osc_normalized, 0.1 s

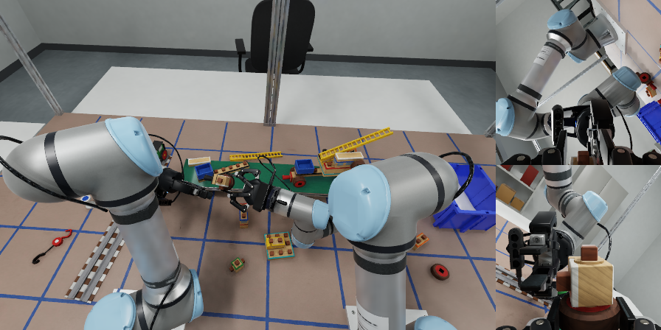R 396 148 252, 38 92 -6, 75 -27 60, 51. L 352 209 237, -38 -92 5, 54 -27 -80, 34. Camera -110 57 897, 67 3 -74, 6 -100 1

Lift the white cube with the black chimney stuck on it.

[0.000, 0.000, 0.000, 0.000, 0.000, 0.000, 0.75, 0.000, 0.000, 0.000, 0.000, 0.000, 0.000, 0.22]
